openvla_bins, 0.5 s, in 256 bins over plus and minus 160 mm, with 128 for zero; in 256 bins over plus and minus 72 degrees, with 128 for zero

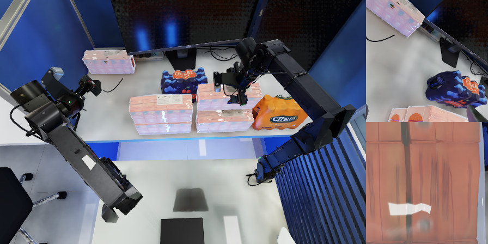R 178 -110 764, -30 37 88, -4 -93 37, 69. L -300 -99 631, 12 -51 85, 75 -51 -41, 88. Camera 828, 1 -47 -88

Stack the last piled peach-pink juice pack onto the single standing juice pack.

128 128 128 128 128 128 146 128 128 128 128 128 128 254
